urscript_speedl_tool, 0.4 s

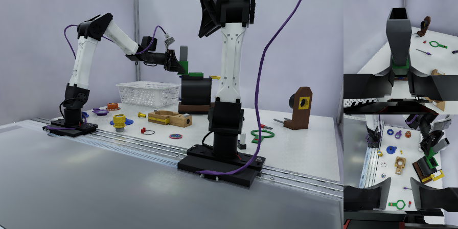R 119 -83 943, -75 48 45, 45 -12 88, 60. L 54 65 1217, 99 11 -8, -8 1 -100, 32. Camera 284, 0 23 97, 100 0 0

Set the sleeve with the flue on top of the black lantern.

speedl(in_tool([0.000, 0.000, 0.000, 0.00, 0.00, 0.00]), a=5) # right
rq_move(77) # right
speedl(in_tool([0.002, 0.000, 0.021, 0.00, 0.00, 0.00]), a=5) # left
rq_move(255) # left
